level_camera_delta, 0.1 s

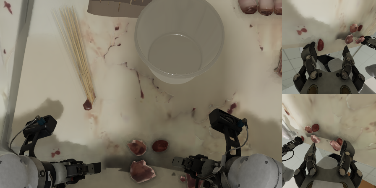R 109 959 70, -47 87 18, 83 50 -26, 83. L -131 960 62, 48 87 12, 85 -50 16, 82. Camera 995, 0 97 24, 100 0 0

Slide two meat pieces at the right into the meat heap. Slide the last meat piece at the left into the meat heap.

R462499511500499501501 L516500503500500500501
